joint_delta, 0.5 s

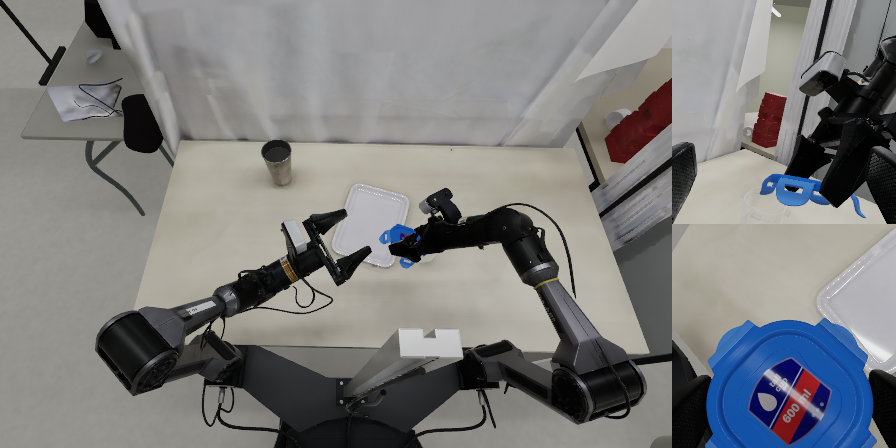R joints 14 69 -59 39 64 -30, 228 -110 277, 20 65 -73, 60 -67 -44, 88. L joints -39 75 -22 24 -63 -29, 219 13 331, 48 -86 20, -87 -44 21, 98. Camera -89 48 969, 46 0 -89, 1 -100 1

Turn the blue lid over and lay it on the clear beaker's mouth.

R306464565373527152489 L509858285657491568501
